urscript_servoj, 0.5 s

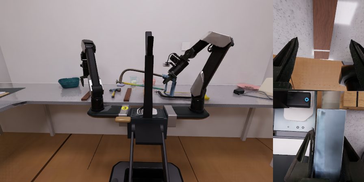R joints 45 68 -30 16 25 -39, 91 -131 174, -2 68 -74, 100 2 -1, 25. L joints 33 115 -80 54 1 27, 268 506 96, -8 -1 -100, 9 -100 0, 71. Camera -787 40 389, 95 3 -31, 4 -100 0
servoj([0.7810, 1.1948, -0.5241, 0.2753, 0.4445, -0.6723]) # right
rq_move(184) # right
servoj([0.5735, 2.0104, -1.4020, 0.9428, 0.0123, 0.4726]) # left
rq_move(50) # left

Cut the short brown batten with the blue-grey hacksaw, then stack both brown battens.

rq_move(255) # right
servoj([0.5753, 2.0437, -1.2671, 0.7743, 0.0127, 0.4735]) # left
rq_move(68) # left
